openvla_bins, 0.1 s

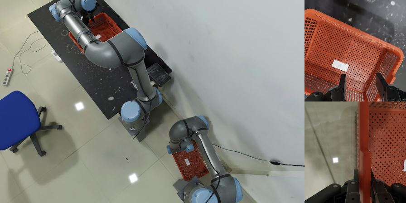R 303 431 1849, 10 55 83, 40 74 -54, 15. L -407 -518 1236, 0 33 94, -43 85 -30, 45. Camera 1969, 0 -34 -94

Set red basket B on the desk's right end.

128 127 128 128 128 128 0 128 128 128 128 128 128 133
